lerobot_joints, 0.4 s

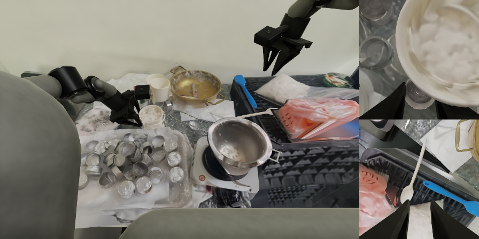R joints -85 52 -68 -82 12 -13 -88, 516 -197 191, -9 15 -99, 84 54 0, 25. L joints -46 71 -53 -110 20 15 -54, 484 197 18, 10 -50 -86, -99 -8 -7, 34. Torso joints 280. Base. Camera 64 61 450, 70 0 -72, 0 -100 0
{"right_j1.pos": -85.0, "right_j2.pos": 52.1, "right_j3.pos": -67.9, "right_j4.pos": -81.9, "right_j5.pos": 11.8, "right_j6.pos": -12.5, "right_j7.pos": -88.1, "right_grip.pos": 28, "left_j1.pos": -46.0, "left_j2.pos": 70.8, "left_j3.pos": -52.9, "left_j4.pos": -109.6, "left_j5.pos": 19.9, "left_j6.pos": 14.9, "left_j7.pos": -54.5, "left_grip.pos": 38, "t1.pos": 280.0, "forward.pos": 0.0, "left.pos": 0.0, "turn_left.pos": 0.0}

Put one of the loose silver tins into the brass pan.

{"right_j1.pos": -85.0, "right_j2.pos": 52.1, "right_j3.pos": -67.9, "right_j4.pos": -81.9, "right_j5.pos": 11.8, "right_j6.pos": -12.5, "right_j7.pos": -88.1, "right_grip.pos": 28, "left_j1.pos": -49.2, "left_j2.pos": 76.4, "left_j3.pos": -52.1, "left_j4.pos": -110.5, "left_j5.pos": 23.2, "left_j6.pos": 12.8, "left_j7.pos": -57.9, "left_grip.pos": 36, "t1.pos": 280.0, "forward.pos": 0.0, "left.pos": 0.0, "turn_left.pos": 0.0}
